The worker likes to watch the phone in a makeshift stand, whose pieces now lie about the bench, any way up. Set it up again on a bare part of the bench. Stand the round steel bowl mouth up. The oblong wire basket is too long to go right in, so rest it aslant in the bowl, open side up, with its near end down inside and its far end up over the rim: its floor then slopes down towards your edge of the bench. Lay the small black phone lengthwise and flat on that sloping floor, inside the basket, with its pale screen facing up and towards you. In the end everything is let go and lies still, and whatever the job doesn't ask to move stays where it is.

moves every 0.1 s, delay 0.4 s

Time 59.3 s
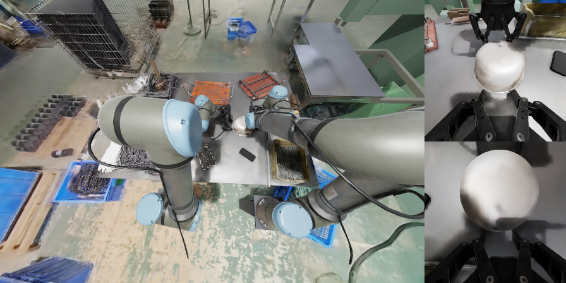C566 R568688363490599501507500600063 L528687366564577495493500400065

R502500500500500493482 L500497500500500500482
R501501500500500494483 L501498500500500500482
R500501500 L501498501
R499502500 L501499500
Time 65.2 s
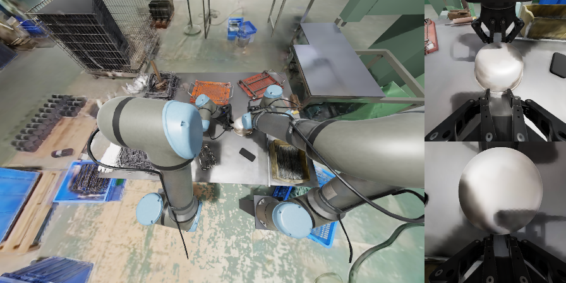C566 R569687363498600500507500600028 L530686366564577495493500400045

R500497500501500514505 L499499503499502492505
R499498501502500514510 L500499504499502491509
R498499501501500515505 L501499504499502492505
R499499501501500510500 L501500503499501495500
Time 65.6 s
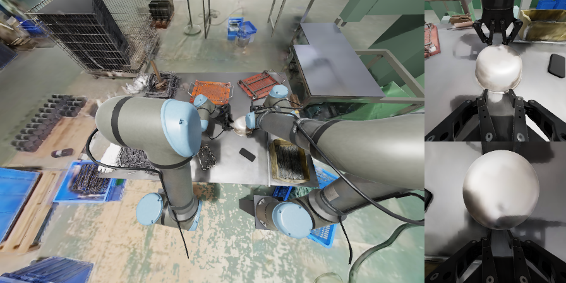C566 R570686362489599500507500600038 L529685366567574495492500400053

R499500500501500509500 L501500503499501495500
R498500501501500508500 L501500503500501495500
R498500500501500509500 L501500503500501495500
R498501500500500508500 L501500503500501496500
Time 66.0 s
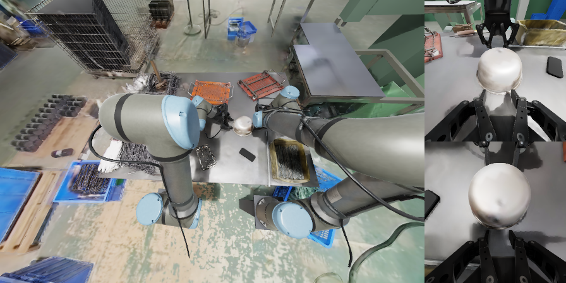C566 R569686362472596502507500600048 L530684367574566492490500401063

R499500501501500507500 L501501503499501496500
R499501501501500507500 L501501503499501496500
R499501501501500505500 L501501502499501497500
R499502500500500503500 L500502501
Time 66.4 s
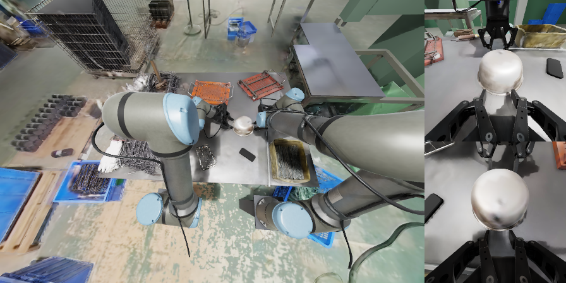C566 R568686362462592502507500600048 L530684368578562491488500401063

R499503500500500502500 L500502501500500498500
R499502500 L500502501
R499502500 L501502501
R499501500 L501502500
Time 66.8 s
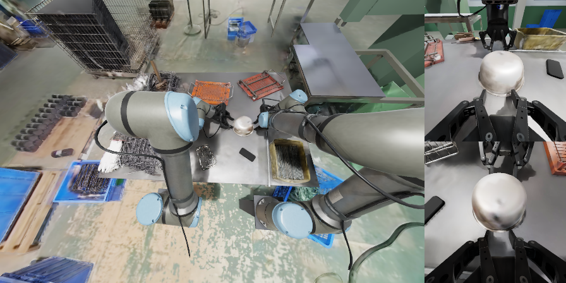C566 R567686362455589503507500600048 L531685369580559489487500401063

R498501500 L502501500
R498501500
R498501500 L502500500
R498501500 L502500501
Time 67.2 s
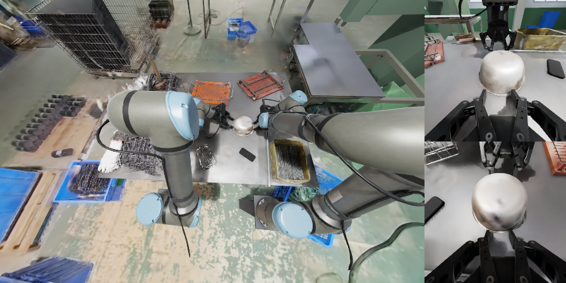C566 R567686362453588503507500600048 L531686369581557489487500401063

R498501500
hold
R498501500
hold
